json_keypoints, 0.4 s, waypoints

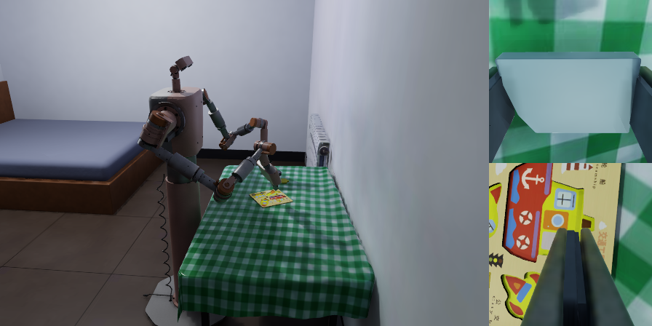R 497 -28 93, 30 37 -88, 55 -82 -16, 0. L 417 248 66, 1 -39 -92, 0 -92 39, 47. Camera 513 -1776 863, -10 93 -34, 99 10 0
{"right": {"points": [461.0, -72.3, 198.7, 491.6, -19.8, 94.7, 502.6, -36.1, 91.6]}, "left": {"points": [415.7, 295.2, 176.1, 417.2, 217.0, 79.1, 417.1, 278.8, 52.6]}}

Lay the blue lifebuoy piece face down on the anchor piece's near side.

{"right": {"points": [474.4, -69.4, 192.1, 498.3, -35.6, 79.0, 507.5, -53.3, 77.4]}, "left": {"points": [410.3, 285.0, 167.6, 411.7, 228.4, 57.2, 411.9, 289.8, 43.6]}}
